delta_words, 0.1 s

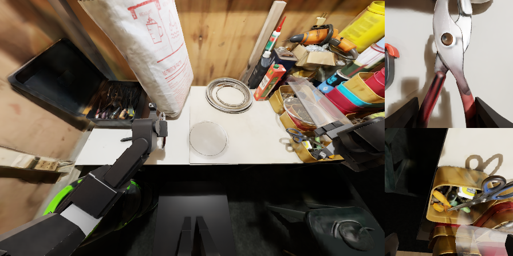R 510 362 135, 41 90 14, -31 0 95, 99. L -151 456 255, -3 90 44, 100 0 6, 52. Base. Camera 568, 2 86 51, 100 -2 0

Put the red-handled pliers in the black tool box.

R right 0 tipaway 0 L left 1 cw 1 tipright 1 close 41
